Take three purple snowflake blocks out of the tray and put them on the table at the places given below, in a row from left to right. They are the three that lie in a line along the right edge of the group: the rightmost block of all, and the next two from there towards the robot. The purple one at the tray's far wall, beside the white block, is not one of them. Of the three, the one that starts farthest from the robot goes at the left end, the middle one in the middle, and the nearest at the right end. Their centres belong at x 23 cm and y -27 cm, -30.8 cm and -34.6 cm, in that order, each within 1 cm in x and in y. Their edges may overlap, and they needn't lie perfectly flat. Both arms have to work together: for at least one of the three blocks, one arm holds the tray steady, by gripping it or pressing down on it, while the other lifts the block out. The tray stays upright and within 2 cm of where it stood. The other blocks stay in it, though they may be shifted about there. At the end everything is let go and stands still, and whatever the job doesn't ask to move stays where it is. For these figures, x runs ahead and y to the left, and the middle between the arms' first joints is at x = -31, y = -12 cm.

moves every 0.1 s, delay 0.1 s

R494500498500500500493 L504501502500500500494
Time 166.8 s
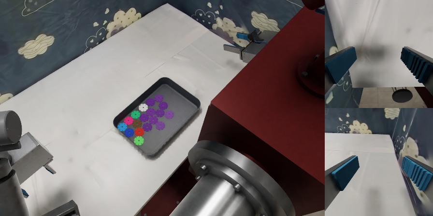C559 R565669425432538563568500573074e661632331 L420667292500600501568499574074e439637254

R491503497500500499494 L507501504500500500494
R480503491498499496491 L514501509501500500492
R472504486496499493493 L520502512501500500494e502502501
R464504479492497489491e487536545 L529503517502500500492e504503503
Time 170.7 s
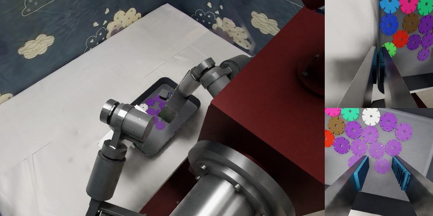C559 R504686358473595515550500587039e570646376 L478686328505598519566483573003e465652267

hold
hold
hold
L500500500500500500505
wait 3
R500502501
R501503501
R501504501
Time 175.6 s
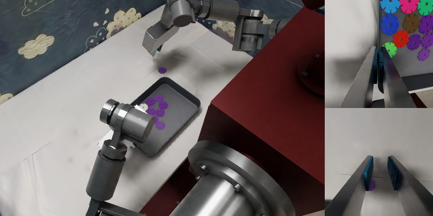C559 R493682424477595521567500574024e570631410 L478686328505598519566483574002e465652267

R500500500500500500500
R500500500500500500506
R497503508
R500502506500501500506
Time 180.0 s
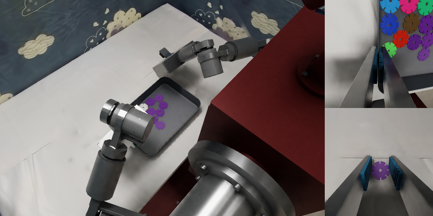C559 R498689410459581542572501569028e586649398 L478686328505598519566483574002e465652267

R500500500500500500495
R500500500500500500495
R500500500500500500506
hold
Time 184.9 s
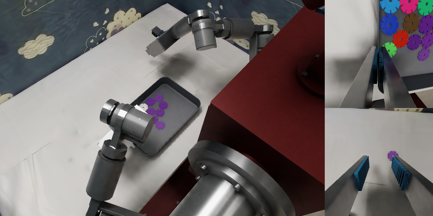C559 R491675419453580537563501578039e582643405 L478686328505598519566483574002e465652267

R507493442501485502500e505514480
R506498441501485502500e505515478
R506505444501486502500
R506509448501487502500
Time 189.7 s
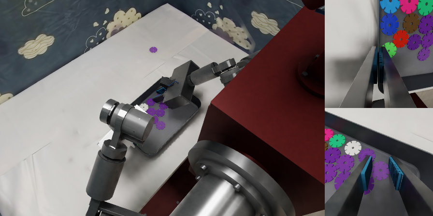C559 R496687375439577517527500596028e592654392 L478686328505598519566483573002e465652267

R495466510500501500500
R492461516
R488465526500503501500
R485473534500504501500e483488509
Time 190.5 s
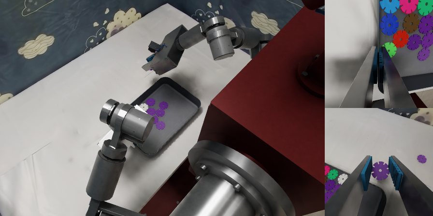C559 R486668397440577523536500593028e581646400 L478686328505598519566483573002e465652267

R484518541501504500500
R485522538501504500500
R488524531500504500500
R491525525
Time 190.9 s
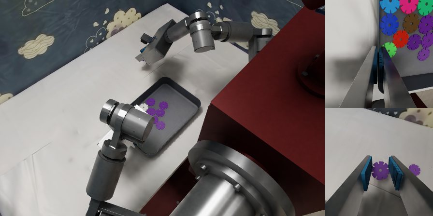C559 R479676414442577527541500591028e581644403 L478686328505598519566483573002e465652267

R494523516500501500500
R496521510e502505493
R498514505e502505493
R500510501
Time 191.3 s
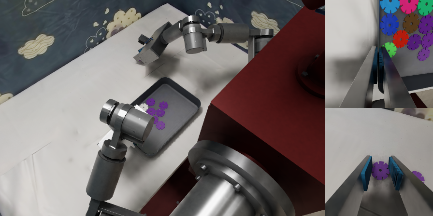C559 R477685421443577528543499590028e582645403 L478686328505598519566483573002e465652267

R499504500
hold
hold
hold
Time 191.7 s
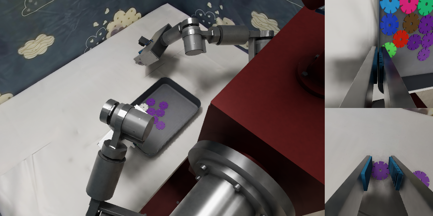C559 R477687421442577528543500590028e583645403 L478686328505598519566483573002e465652267

R500502500500501500500
R500503500
R500503500
R500504500
R500504500
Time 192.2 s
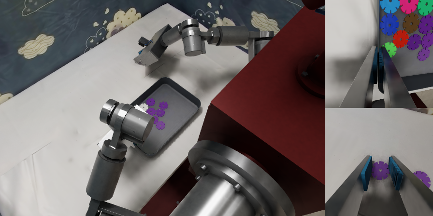C559 R477688421443577528544500590028e583646402 L478686328505598519566483573002e465652267

R500503500
R500503500
R500503501
R500503500
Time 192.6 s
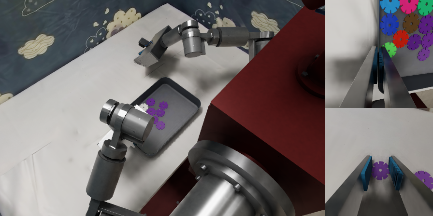C559 R477689422442577529544500590028e583646402 L478686328505598519566483573002e465652267

R500504500
R500500500
R500500500
R502508499
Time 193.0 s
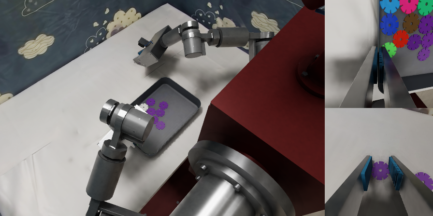C559 R476688422442576529544499590028e583646402 L478686328505598519566483573002e465652267

R500502499
R500500500500500500514
R500500500500500500512
hold
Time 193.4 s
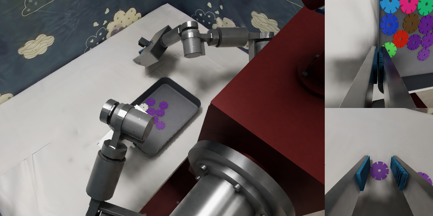C559 R476689423442576530545499590037e583646402 L478686328505598519566483573002e465652267

hold
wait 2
R501494498
R502487496499501500500
R507478486499506499500
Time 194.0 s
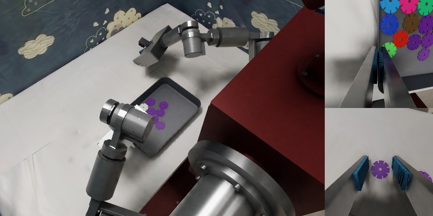C559 R477688421443577529544499590039e582646401 L478686328505598519566483573002e465652267

R511472475498511498500
R516473460497516498500
R521476450497520497500
R523482444497522497500
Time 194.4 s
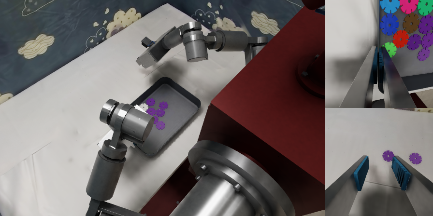C559 R483677409451579537562501579039e576645393 L478686328505598519566483573002e465652267

R524489442496523496500
R523496443496522496500
R523502444496521497500e474479486
R520510453497517497500
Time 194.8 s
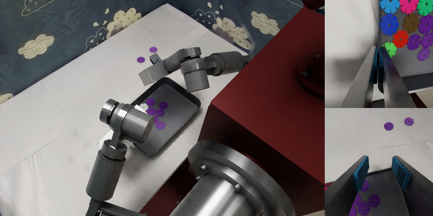C559 R494675384470584545585502552039e565642375 L478686328505598519566483573002e465652267

R517515466499513496500
R511519477499510498500
R506520487500505499500
R503516494
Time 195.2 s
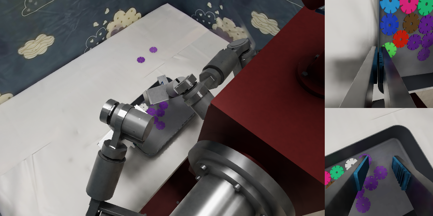C559 R500682371482586547593500536039e557633378 L478686328505598519566483573002e465652267

R501511498
R500505500
hold
hold
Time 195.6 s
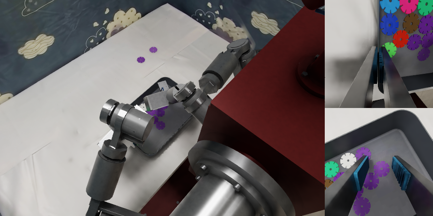C559 R500685369482587547594500535039e557633378 L478686328505598519566483573002e465652267

hold
R500502499
R501503499
R501504499
R501504499
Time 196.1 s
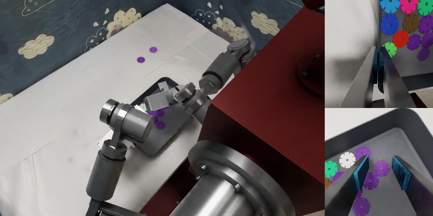C559 R500686369482587547594500535039e557633378 L478686328505598519566483573002e465652267

R501503499
R501503499500501500500e498496503
R501504499e497496504
R501503500
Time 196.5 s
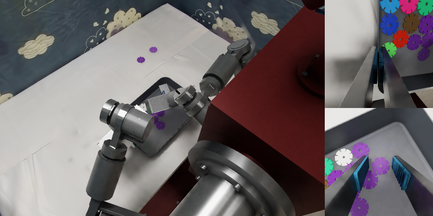C559 R501688368483587547594500534039e557633378 L478686328505598519566483573002e465652267

R501503500
R500504500
R500503500
R500500500
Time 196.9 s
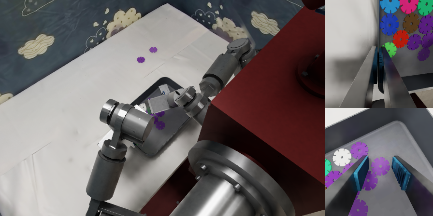C559 R501689369482586547594501534039e557633378 L478686328505598519566483574002e465652267

R500500500
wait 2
R500500500500500500495
R500501500500500500495
R500501500500500500492
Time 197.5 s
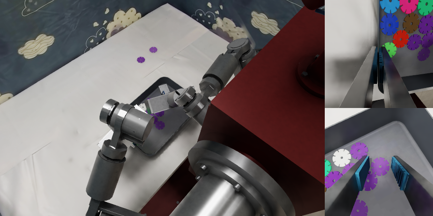C559 R501689369482586547594501534036e557633379 L478686328505598519565483574002e465652267

R500500500500500500492
R500500500500500500492
R500500500500500500492
R500500499500500500492
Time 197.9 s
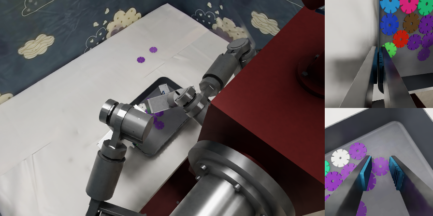C559 R501689369482586548594501534029e557633379 L478686328504598519565483574002e465652267

R500500499500500500495
R500500500500500500495
R500500500500500500506
hold
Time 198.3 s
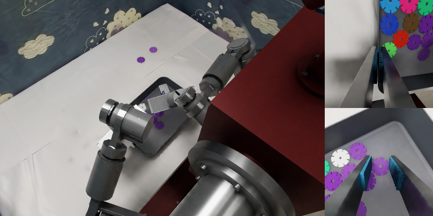C559 R501689369482586548594501534029e557633379 L478686328504598519565483574002e465652267

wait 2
R500495500
R499489501
R499480505
R498472508500501500500
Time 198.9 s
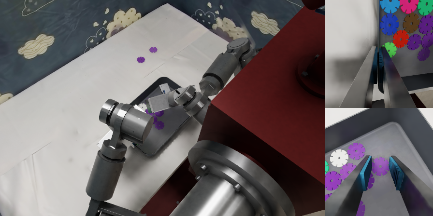C559 R502687369484586547594499534029e556632379 L478686328504598519565483574002e465652267

R495468520500503500500
R492468530500503500500
R489476540500504500500
R488484546500505500500
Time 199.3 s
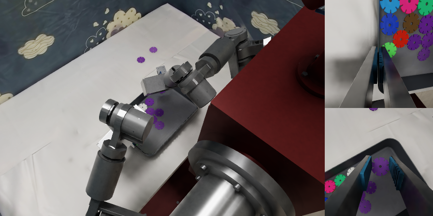C559 R499674379485586548595500530029e554627384 L478686328504598519565483574002e465652267

R488493549500506500500
R488499549500506500500e504498515
R488504549500506500500e505501511
R488508548500506501500
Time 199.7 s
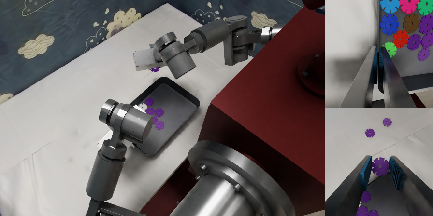C559 R493671399489587549597500522029e554623393 L478686328504598519565483574002e465652267

R489512547500505500500
R489515546500505500500
R490518539500505500500
R491520534500504500500e497500494
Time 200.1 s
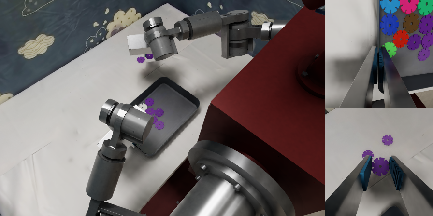C559 R488678418493587549599500514029e555622396 L478686328504598519565483574002e465652267

R494520524500503500500e497502491
R496519515
R497515507
R499510503
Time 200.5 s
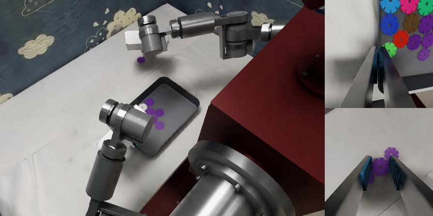C559 R486685429494586550599501510029e554621395 L478686328504598519565483574002e465652267

R500504500
hold
hold
hold
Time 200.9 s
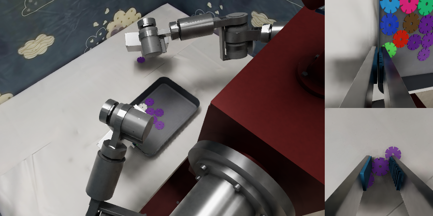C559 R485687429494587550599501510029e554622394 L478686328504598519565483574002e465652267

R500502500
R500504500501501500500
R500504500
R500502500
R500502500
R500504500
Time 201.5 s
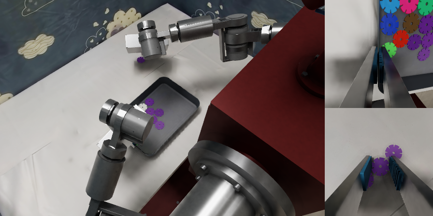C559 R485688429495586550600500510029e553622393 L478686328504598519565483574002e465652267

R500503500
R500503500
R500504500
R500503499
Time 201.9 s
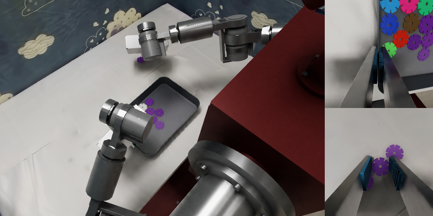C559 R485689430494586551599500510029e553623392 L478686328504598519565483574002e465652267

R500500500
hold
R500500500
hold
R500499499500500500514
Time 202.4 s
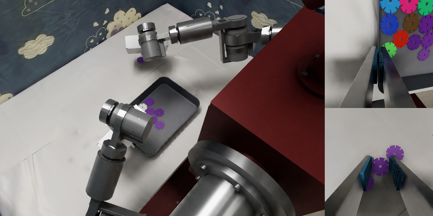C559 R485689430494586551599500510029e553623392 L478686328504598519565483574002e465652267

R501499499500500500506
hold
hold
hold
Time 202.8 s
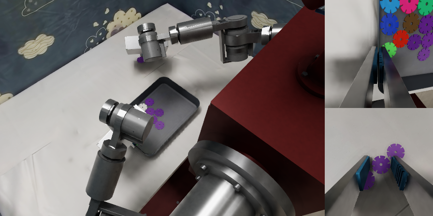C559 R485689429494586551599500511036e553623392 L478686328504598519565483574002e465652267

hold
R500494500 L500500500500500500516
R500488500 L500500500500500500516
R500477497 L500500500500500500521
R500467494 L500500500500500500515
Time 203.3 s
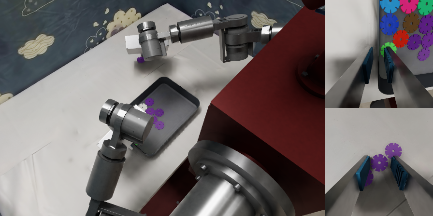C559 R486687428495586550599500511035e553622393 L478686328505598519565483574023e465652267

R501466488500500500523 L499493499500500500505e509501505
R502470483500500500523 L499487498e509499509
R502479481500500500507 L499475496
R501486482 L499465494
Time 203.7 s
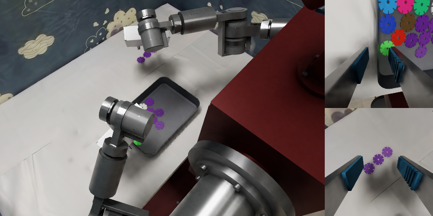C559 R487674423495586551599500510058e552618395 L478682327504598518566484573032e467651269

R501492486 L499471496
R500495491 L499481497
R500498496 L499491498e489493504
L500498500e489495500
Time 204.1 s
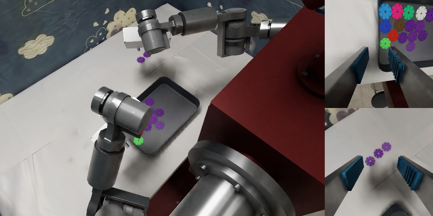C559 R487671418495586551599499510058e551618394 L477672325505598518566484574032e467648275

hold
hold
hold
hold
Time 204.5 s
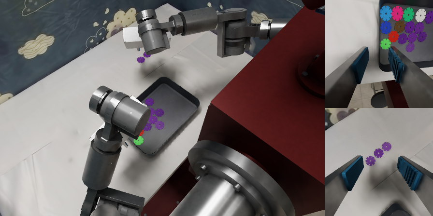C559 R487670418495586551599500510058e551618394 L477671325504598518565484574032e465647275

hold
hold
hold
hold
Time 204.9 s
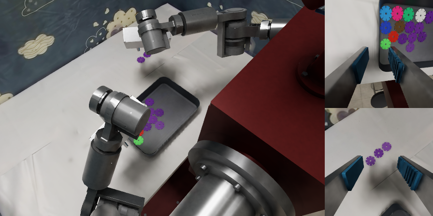C559 R487670418495586551599500510058e551618394 L477671325504598518565484574032e465647275

hold
hold
hold
hold
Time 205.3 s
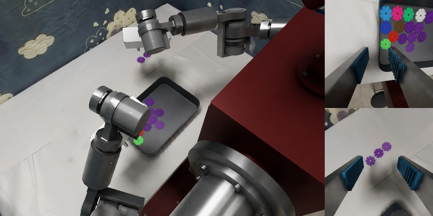C559 R487670418495586551599500510058e551618394 L477671325504598518565484574032e465647275

hold
hold
hold
hold
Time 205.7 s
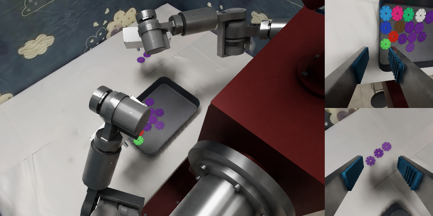C559 R487670418495586551599500510058e551618394 L477671325504598518565484574032e465647275

done
